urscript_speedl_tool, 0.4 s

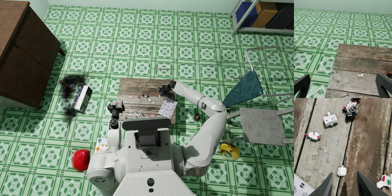R 119 1321 529, -55 83 -8, -16 -1 99, 34. L -270 1133 375, -4 35 94, 100 0 5, 89. Camera 1391, -1 94 34, 100 1 0

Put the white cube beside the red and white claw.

speedl(in_tool([-0.012, 0.004, 0.016, -0.02, -0.02, 0.04]), a=5) # right
rq_move(157) # right
speedl(in_tool([0.000, 0.000, 0.000, 0.00, 0.00, 0.00]), a=5) # left
rq_move(3) # left
